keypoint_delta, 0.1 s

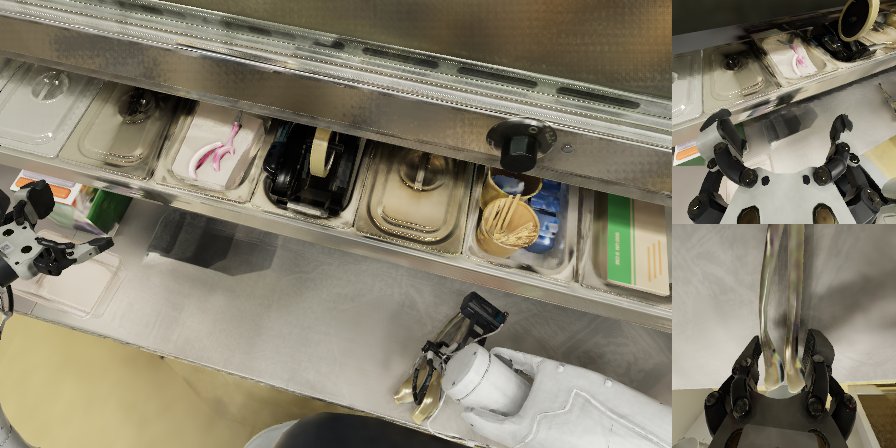R 194 836 113, -2 95 30, 80 19 -56, 59. L -365 563 278, 58 29 76, 80 -1 -60, 120. Camera 864, 0 91 42, 100 0 0

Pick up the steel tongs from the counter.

R486500508538507480472492519
